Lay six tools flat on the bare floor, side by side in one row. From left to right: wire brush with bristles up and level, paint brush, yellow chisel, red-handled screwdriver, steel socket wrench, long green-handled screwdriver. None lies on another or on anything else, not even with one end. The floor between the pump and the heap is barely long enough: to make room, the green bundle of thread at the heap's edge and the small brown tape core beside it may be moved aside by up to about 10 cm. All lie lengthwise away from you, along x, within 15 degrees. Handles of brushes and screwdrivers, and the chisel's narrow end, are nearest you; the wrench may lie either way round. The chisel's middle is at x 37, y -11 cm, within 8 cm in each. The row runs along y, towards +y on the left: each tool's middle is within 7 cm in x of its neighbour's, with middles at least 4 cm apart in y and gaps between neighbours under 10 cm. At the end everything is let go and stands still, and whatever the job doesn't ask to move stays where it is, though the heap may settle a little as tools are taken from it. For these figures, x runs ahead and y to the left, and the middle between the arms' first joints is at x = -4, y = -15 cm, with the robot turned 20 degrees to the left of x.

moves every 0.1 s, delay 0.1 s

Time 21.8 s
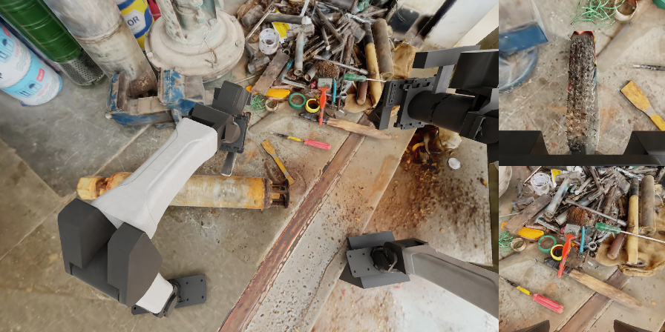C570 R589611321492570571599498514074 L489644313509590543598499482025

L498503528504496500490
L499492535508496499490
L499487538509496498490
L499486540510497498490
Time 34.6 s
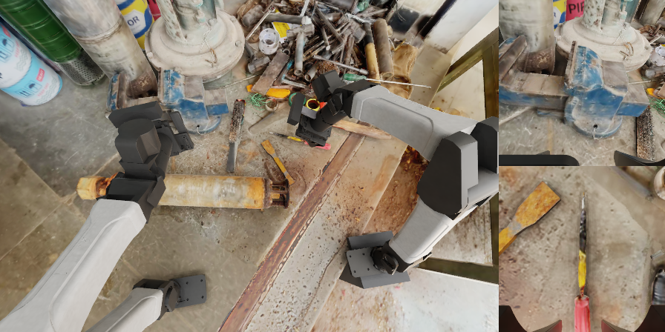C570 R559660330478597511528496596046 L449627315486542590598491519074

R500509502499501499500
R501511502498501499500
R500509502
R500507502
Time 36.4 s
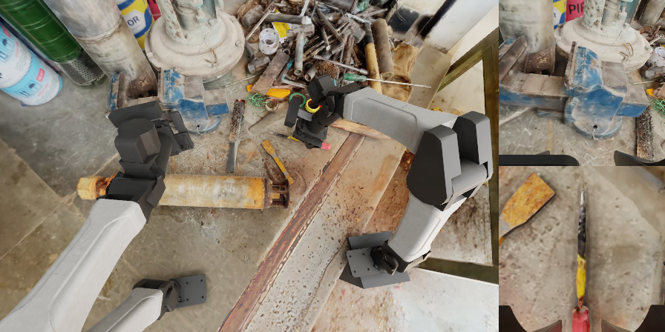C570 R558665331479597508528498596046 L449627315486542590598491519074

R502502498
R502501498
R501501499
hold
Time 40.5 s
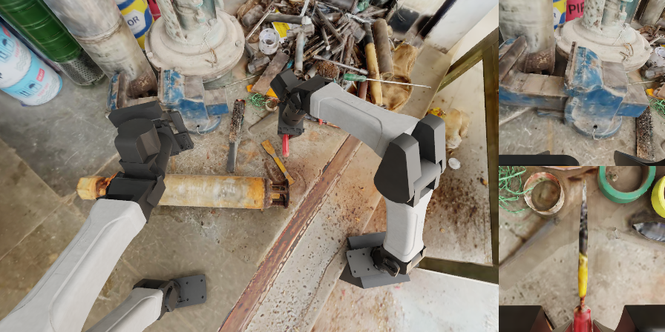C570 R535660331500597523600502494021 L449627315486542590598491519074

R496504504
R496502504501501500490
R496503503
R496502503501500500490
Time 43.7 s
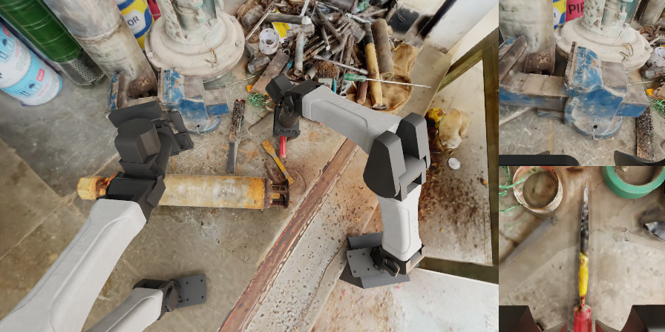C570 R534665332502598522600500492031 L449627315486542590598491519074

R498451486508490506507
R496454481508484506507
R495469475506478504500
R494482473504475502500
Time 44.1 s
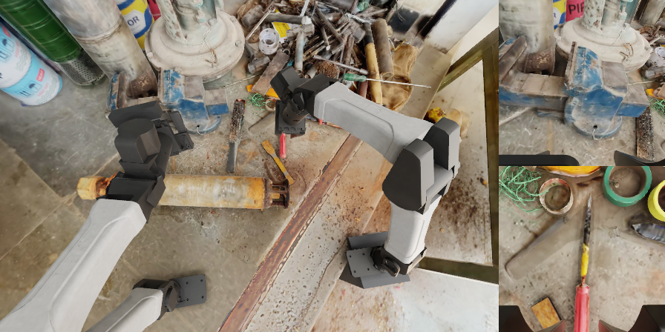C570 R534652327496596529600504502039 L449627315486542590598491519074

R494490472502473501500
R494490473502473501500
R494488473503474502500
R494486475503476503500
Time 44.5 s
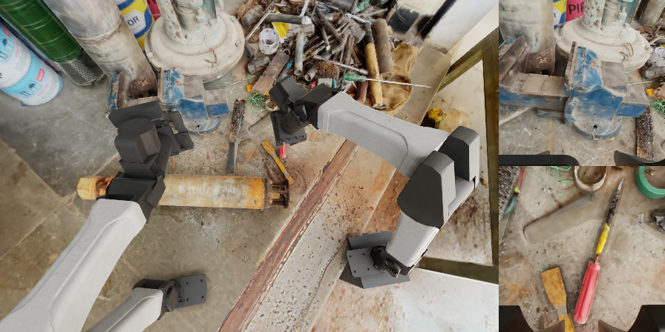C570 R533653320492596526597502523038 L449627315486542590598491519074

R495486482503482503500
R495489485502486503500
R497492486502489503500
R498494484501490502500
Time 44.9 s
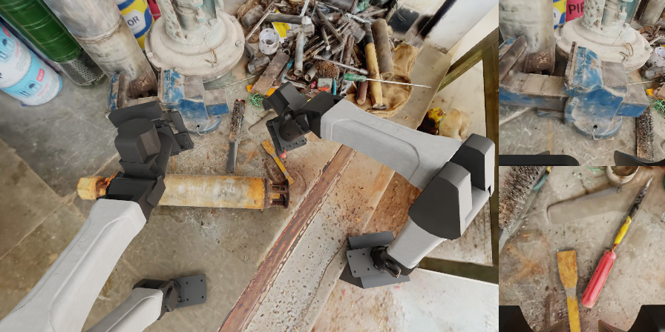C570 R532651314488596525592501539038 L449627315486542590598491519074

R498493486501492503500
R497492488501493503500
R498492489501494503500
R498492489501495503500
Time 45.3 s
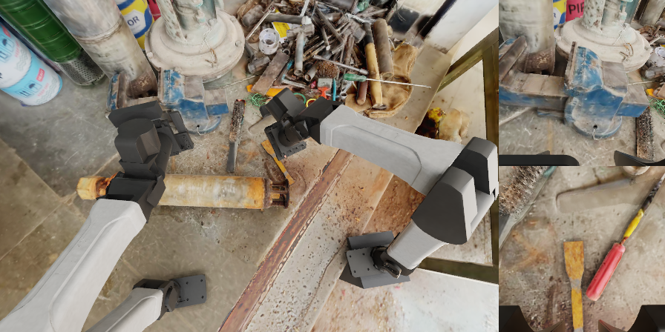C570 R532652311487596523590501544038 L449627315486542590598491519074

R498493488500495503500
R498493490501496503500
R499492492501496503500
R500491494501497503500
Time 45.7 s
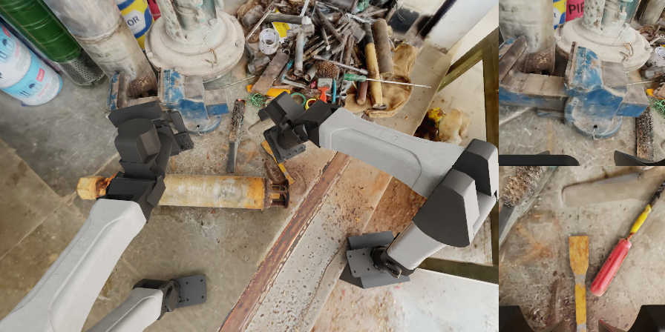C570 R531653308487597522589501546038 L449627315486542590598491519074

R500491496501497503500
R500491496501498503500
R500490496501498503500
R500491497501498503500
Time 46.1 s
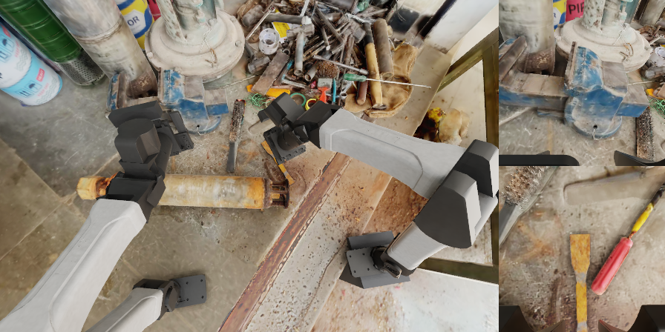C570 R531652308487597522588501547038 L449627315486542590598491519074

R499495498
hold
R500503500
R500503500
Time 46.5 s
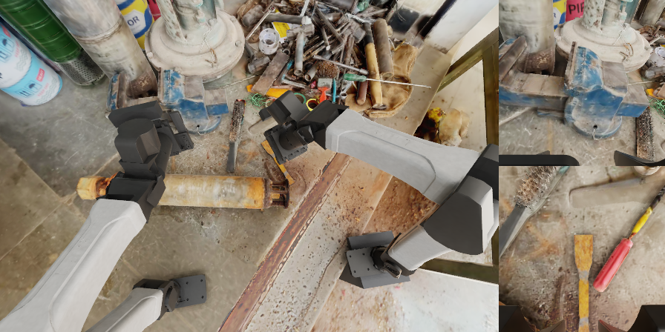C570 R531650307484596523587503549038 L449627315486542590598491519074

R500502501
R500502501
R500502501
R500502501
R500502501
R500502500
R500502501
R500511501499500498500
R501520501497500497500
R501526501496500496500
R502529500495500495500
R502526499496500495500
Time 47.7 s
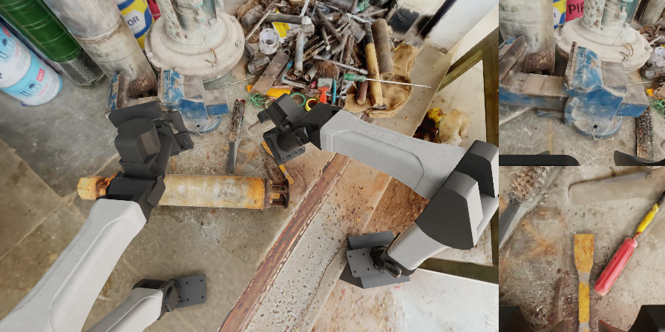C570 R531654308486597521587502549038 L449627315486542590598491519074

R501522499496500495500
R501515500498500497500
R501513501498500497500
R500511502498500498500
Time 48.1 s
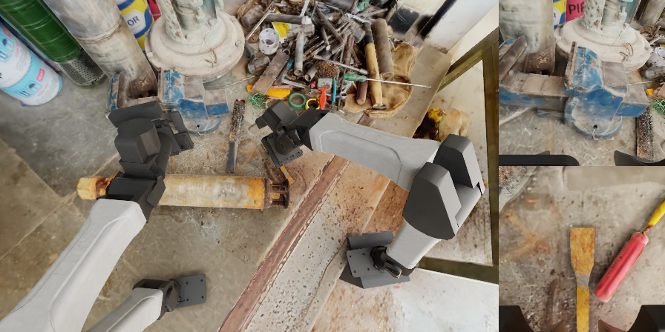C570 R531661307490598517587501549038 L449627315486542590598491519074

R500512502498500498500
R500510502
R498508503499500498500
R498507503
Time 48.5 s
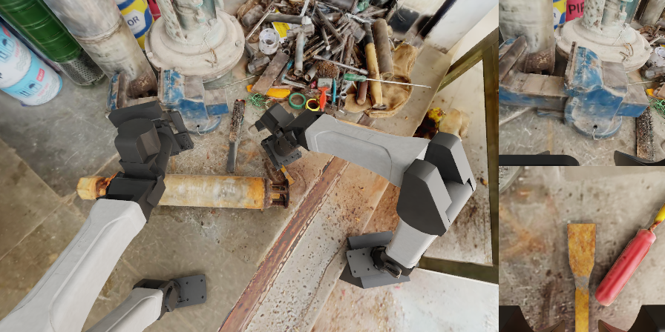C570 R532664307492599514587500549038 L449627315486542590598491519074

R498509503499500498500
R498508503
R498505504
R498502504
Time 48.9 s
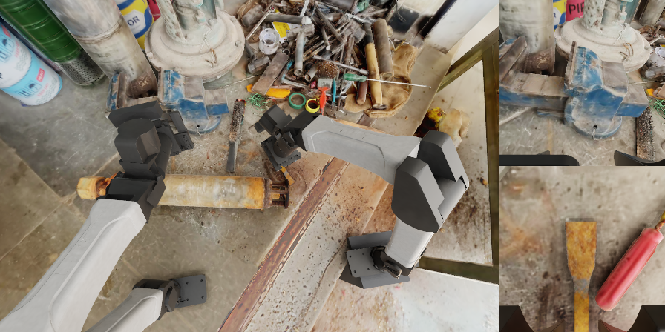C570 R532666306494599513587499549038 L449627315486542590598491519074

R497499505
R497499505
R497499505
R497499504
R498500503
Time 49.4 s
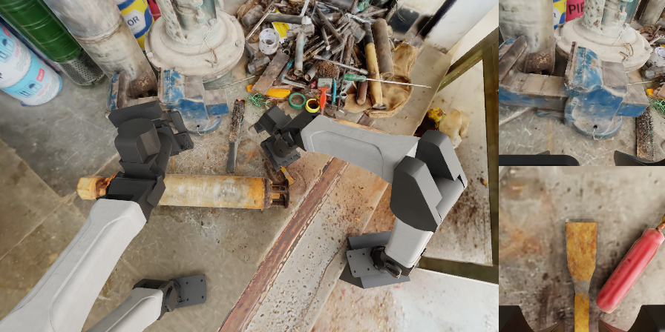C570 R532666307493599513587500549038 L449627315486542590598491519074

hold
hold
hold
hold
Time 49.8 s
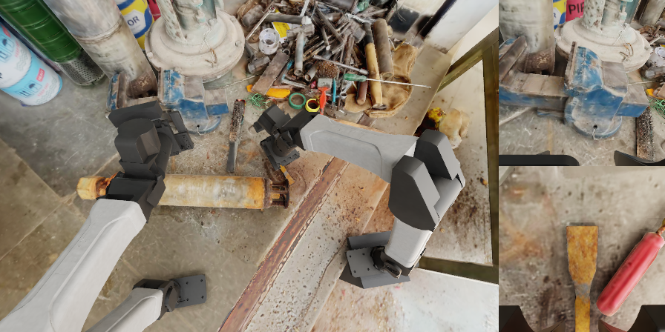C570 R531666307493599513587500549038 L449627315486542590598491519074

hold
hold
R500499500500500500462
R500499500500500500462
R501500500500500500477
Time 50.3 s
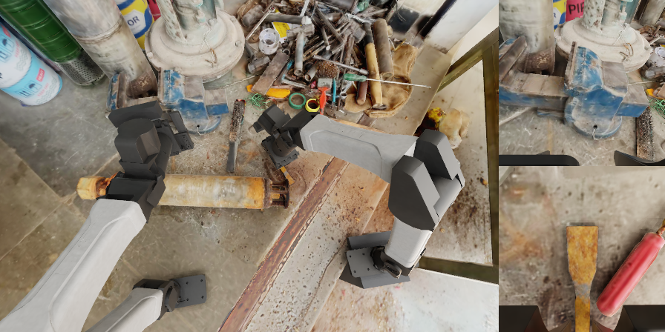C570 R531666307493599513587500549019 L449627315486542590598491519074

R500500500500500500488
R500500500500500500487
R500500500500500500488
R500489500502500502490
R500478500504500504490
R502464504506502507490
R505450507509505509490
R511452516508512509490
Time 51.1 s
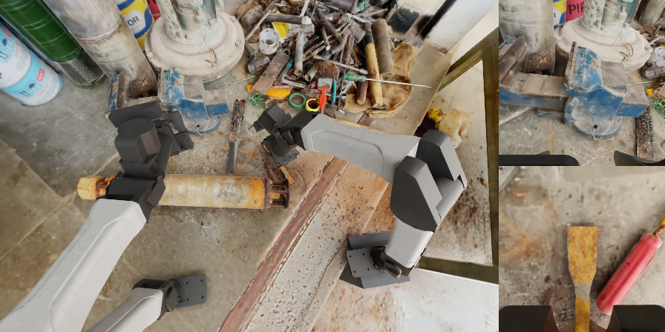C570 R531664308492599515587500549014 L449627315486542590598491519074

R519462524505520507490
R519477530501525504490
R513485533498528502490
R495489530498528502490
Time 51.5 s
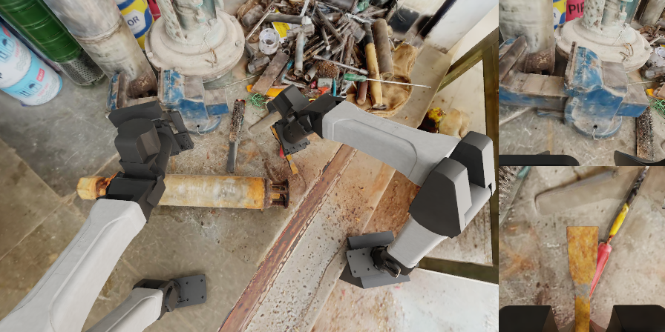C570 R535654315489597521594503533014 L449627315486542590598491519074

R483494525496528502490
R476497510495528501490
R472496498494529500490
R469499490494527500490
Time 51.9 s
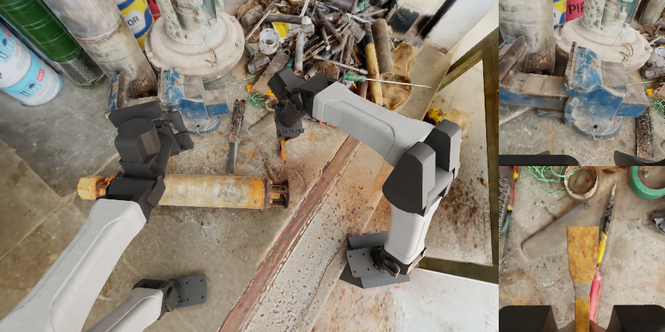C570 R529653325494597522600506503014 L449627315486542590598491519074

R467502488495526500490
R477512494495520499490
R489518500496514497490
R498518504497509497490
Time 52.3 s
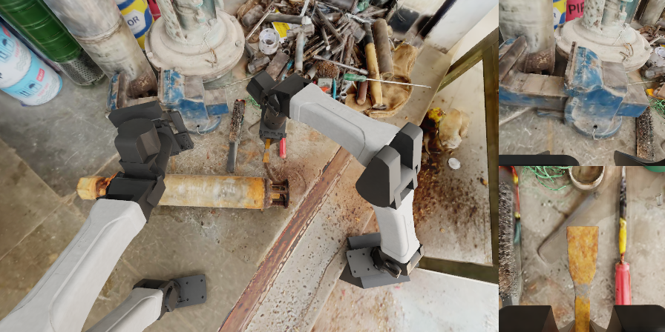C570 R518655323497598519599506487014 L449627315486542590598491519074

R503515504498506497490
R502509504499504498490
R501505505499504499490
R501502505500503499490
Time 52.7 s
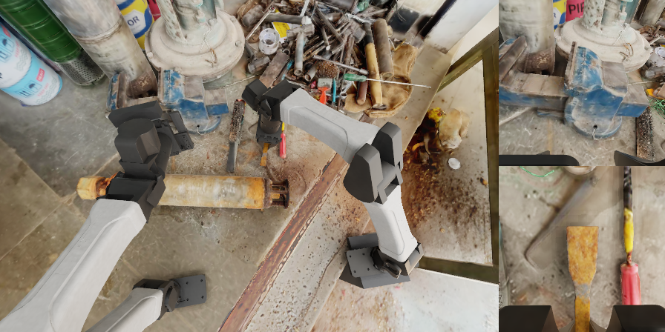C570 R517662322501599515599502483014 L449627315486542590598491519074

R502503504
R503504502
R503506502499502499490
R503508502499502498490
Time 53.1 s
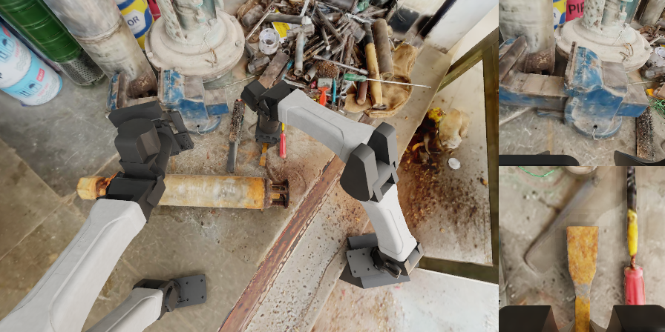C570 R517663323502599515598501482014 L449627315486542590598491519074

R503508502499502498490
R503504503
R503498503
R502496503
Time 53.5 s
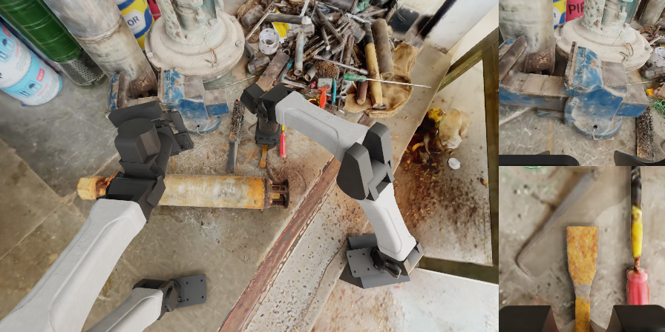C570 R517666323503599513598499482014 L449627315486542590598491519074

R502496503
R502496503
R502497503
R502498502
R502499501
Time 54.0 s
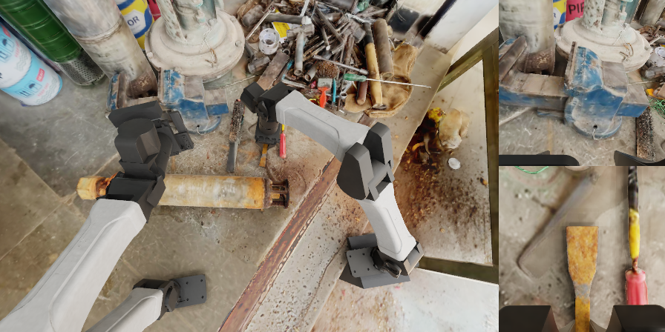C570 R518665323503599514598499481014 L449627315486542590598491519074

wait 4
R499493500501500501490
R499487500502500502490
R501484505502500502490
R502482510502501502490
R502482511502501503490
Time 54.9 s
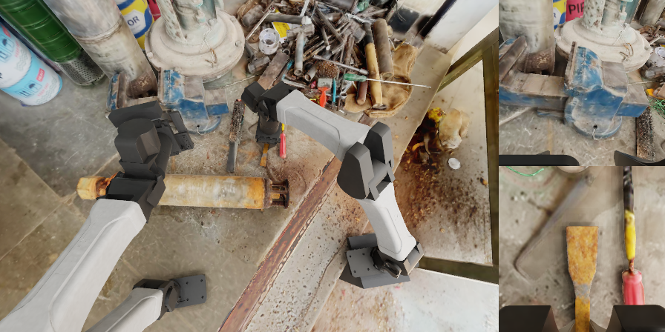C570 R518665324504599514598499480014 L449627315486542590598491519074

R501490510
R503503504499499500490
R501507500
R499510499498498498490
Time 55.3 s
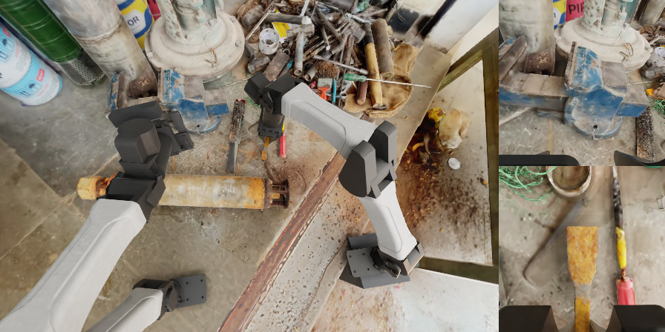C570 R519661328502599516597501478014 L449627315486542590598491519074

R499512498497498498490
R500512498497498498490
R500509497498498499490
R500506497
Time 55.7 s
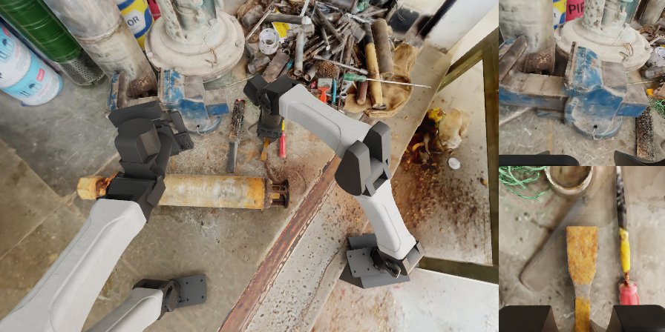C570 R519664328503599514597500478014 L449627315486542590598491519074

R500503498
R500503498
R500503498
R500503498
R500503498
R500503498
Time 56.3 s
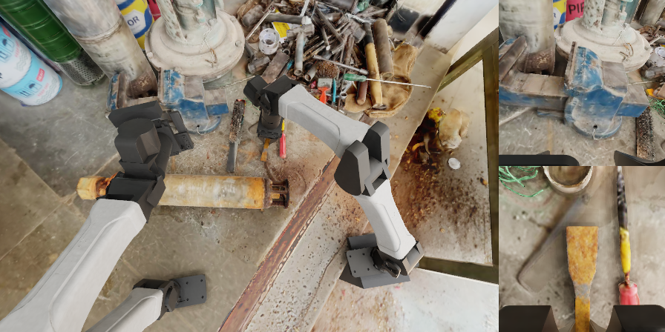C570 R519664328504599514598499479014 L449627315486542590598491519074

R499502498
hold
R498498500
R498498500
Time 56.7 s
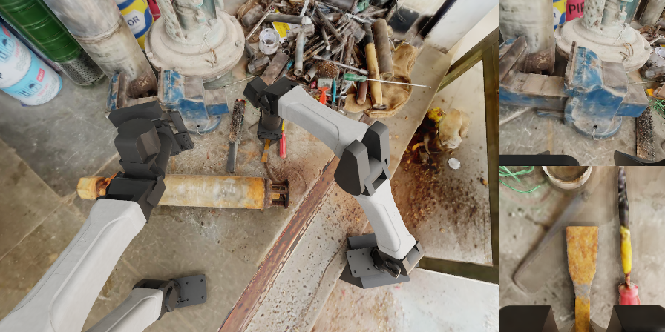C570 R519665327504599513598499479014 L449627315486542590598491519074

R498498500
R499498500
R499498500
R499498500
R499498500
R499498500
R500498500500500500514
R500498501500500500513
R500498501500500500513
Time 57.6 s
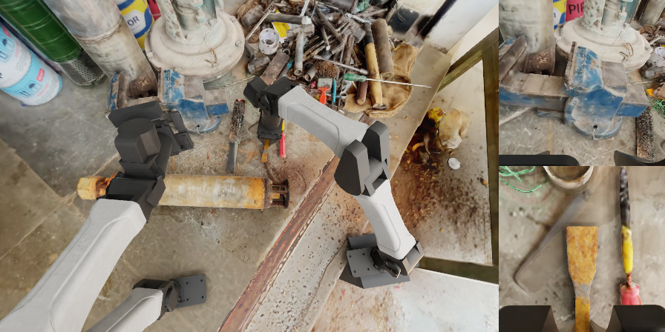C570 R519665327504599513598499479021 L449627315486542590598491519074

hold
hold
R501501498
R501502498
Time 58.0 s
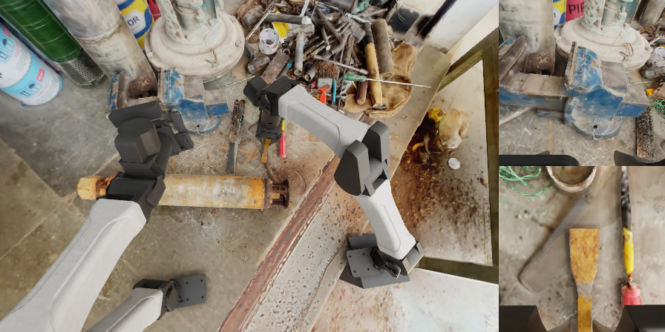C570 R519664328503599514598500479025 L449627315486542590598491519074

R501492498501500500500
R500484499502500502500
R502469500505500503500
R503455501508500505500
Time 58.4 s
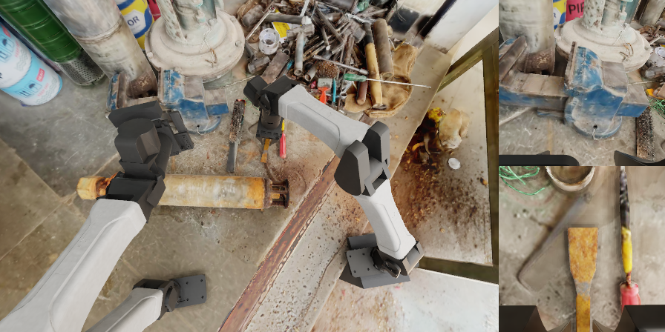C570 R519664328503599514598500479025 L449627315486542590598491519074

R514451508513499502519
R525457517516498499519
R524473519514499497509
R531486525515500493500
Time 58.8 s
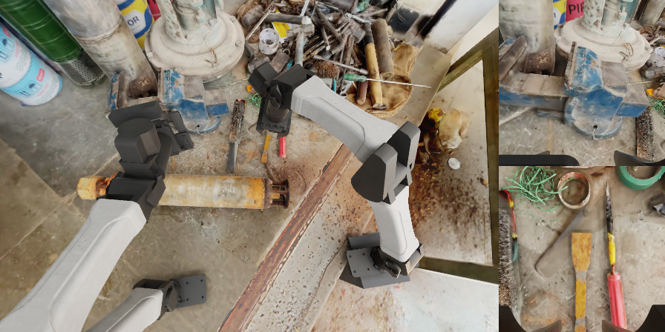C570 R522650328500597524598505482045 L449627315486542590598491519074

R536492529516500491500
R535493526515499491500
R536485530518499491500
R536480535521498492500
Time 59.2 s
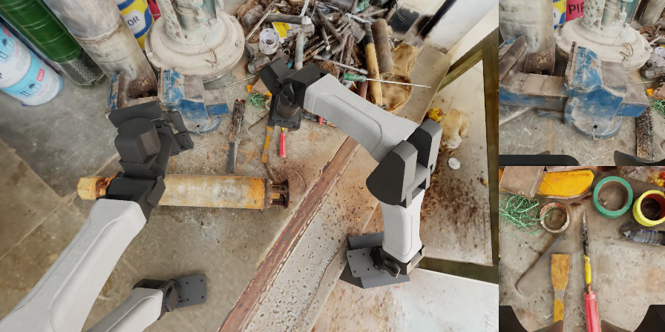C570 R532649335508593535599498483045 L449627315486542590598491519074

R533479532520498493500
R535479533520499492500
R536480535521499491500
R533483531519499492500
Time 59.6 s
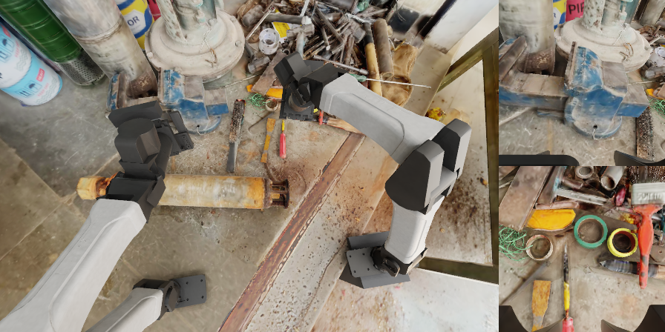C570 R541645342512587549599495485045 L449627315486542590598491519074

R536483531519499491500
R535481532519499492500
R530482528517500493500
R528484526514501494500
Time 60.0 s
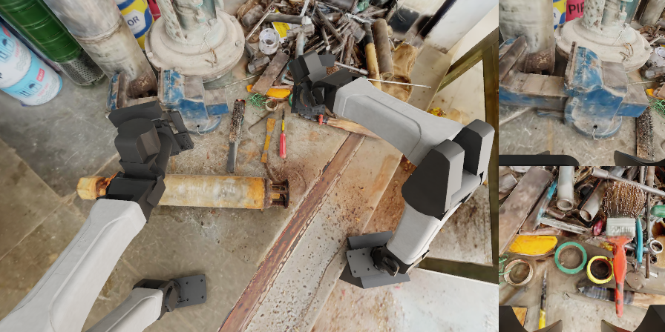C570 R551643349518578560598489485045 L449627315486542590598491519074

R524487522512502496500
R519491516509502497500
R518494512506503497500
R516495510505503498500
